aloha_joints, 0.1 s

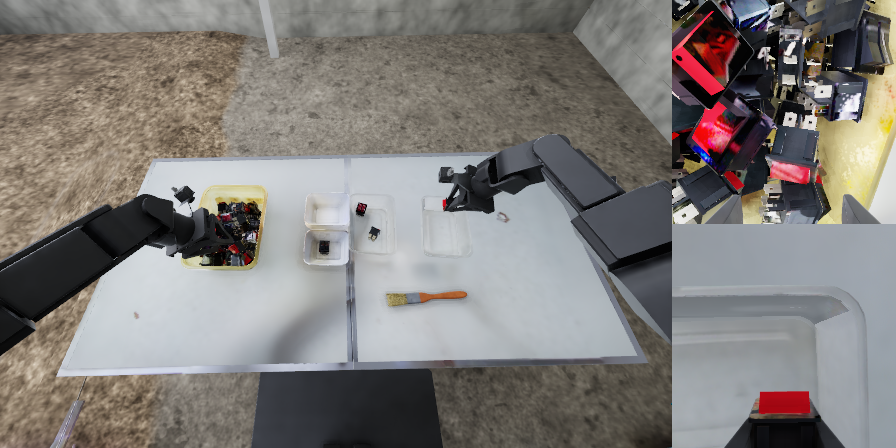R joints -38 30 33 -56 0 70 28, 593 -254 82, 14 33 -93, 98 -15 9, 23. L joints 19 -51 -45 92 94 29 -51, 477 284 101, 14 -42 -90, 23 -87 44, 41. Torso joints 40. Base. Camera 220 27 640, 49 1 -87, 0 -100 -1
[0.334, -0.890, -0.777, 1.610, 1.638, 0.514, -0.895, 0.41, -0.655, 0.520, 0.579, -0.971, -0.005, 1.215, 0.481, 0.23, 0.040, 0.000, 0.000, 0.000]

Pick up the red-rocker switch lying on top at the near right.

[0.333, -0.890, -0.777, 1.610, 1.638, 0.514, -0.895, 0.42, -0.659, 0.524, 0.582, -0.966, -0.002, 1.215, 0.477, 0.19, 0.040, 0.000, 0.000, 0.000]
